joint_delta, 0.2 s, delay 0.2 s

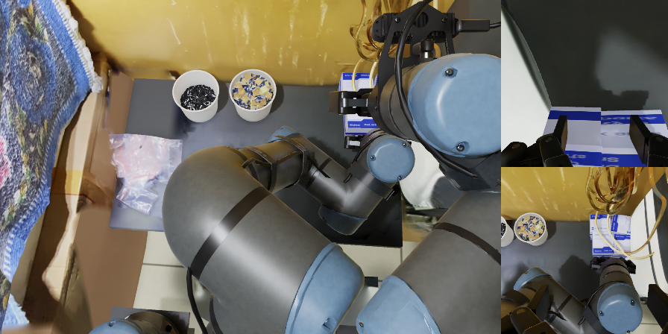R joints -41 -55 -111 -86 70 42, 371 -143 442, 46 0 -89, 4 -100 2, 88. L joints -127 -124 -113 -7 101 148, 483 -228 33, 46 -11 -88, 7 99 -9, 57. Camera 69 -3 1028, 32 5 -95, 8 -100 -3

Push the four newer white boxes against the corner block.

L498503493506502497499
